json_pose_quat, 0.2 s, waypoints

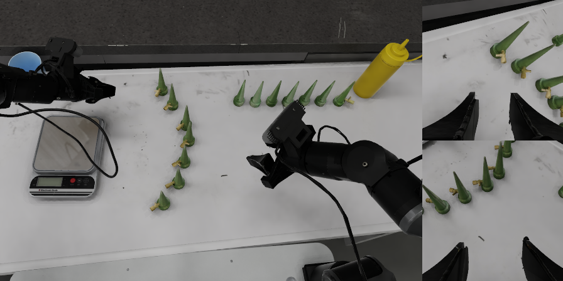R 245 -162 169, 46 48 -75, 72 -69 0, 49. L 438 160 113, 39 -65 -66, -52 -74 42, 28. Camera 2 5 718, 44 -11 -89, -8 -99 9
{"right": {"position": [0.245, -0.162, 0.169], "rotation": [0.139, -0.860, -0.365, -0.328], "gripper": 0.049}, "left": {"position": [0.438, 0.160, 0.113], "rotation": [0.300, 0.889, -0.197, 0.284], "gripper": 0.028}}

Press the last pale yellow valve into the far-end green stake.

{"right": {"position": [0.247, -0.172, 0.147], "rotation": [0.124, -0.874, -0.354, -0.309], "gripper": 0.050}, "left": {"gripper": 0.029}}
